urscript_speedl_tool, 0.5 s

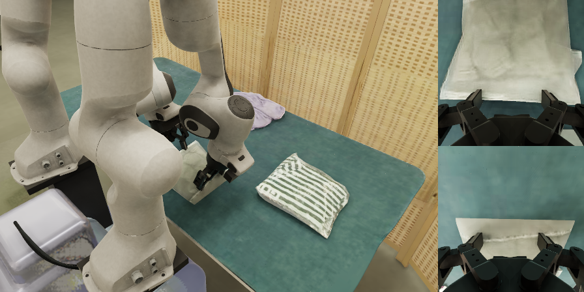R -24 706 721, -23 94 23, -68 1 -74, 85. L -147 703 830, 25 95 -17, -68 5 -73, 85. Camera 721, 0 62 78, 100 0 0

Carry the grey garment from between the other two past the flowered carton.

speedl(in_tool([-0.035, 0.000, -0.050, 0.00, 0.00, 0.00]), a=5) # right
rq_move(0) # right
speedl(in_tool([0.035, 0.000, -0.059, -0.01, 0.00, 0.01]), a=5) # left
rq_move(0) # left
